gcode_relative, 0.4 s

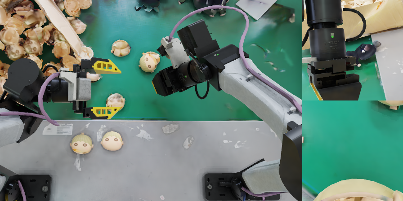R 270 -98 75, 12 44 -89, 49 -81 -33, 51. L 205 29 199, 0 -100 -1, -98 0 -20, 75. Camera -7 -8 849, 28 -6 -96, -1 -100 6

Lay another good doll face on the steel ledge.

T1 G91 G1 X-16.9 Y5.8 Z26.0 A14.6 B2.7 C-7.7 S39.7
T2 G91 G1 X0.0 Y0.0 Z0.0 A0.0 B0.0 C0.0 S76.1
